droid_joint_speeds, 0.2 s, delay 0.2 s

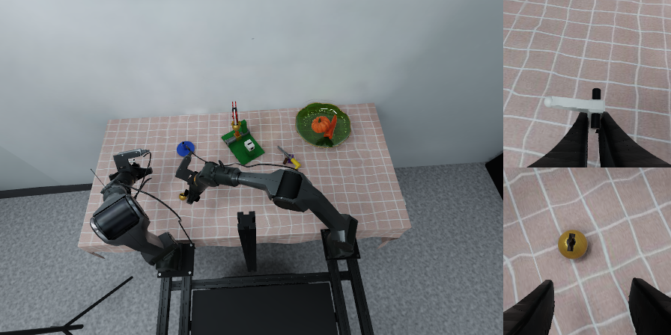R joints 65 129 -104 0 40 -1, 226 216 74, 16 43 -89, 92 -39 -2, 54. L joints 37 85 -30 80 -23 -62, 318 422 116, 73 9 -68, 12 -99 0, 6. Camera -187 8 1011, 46 -2 -89, -8 -100 -2

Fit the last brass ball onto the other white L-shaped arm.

[0.01, 0.11, -0.08, 0.00, -0.05, 0.00, 0.45, 0.00, 0.00, 0.00, 0.00, 0.00, 0.00, 1.00]
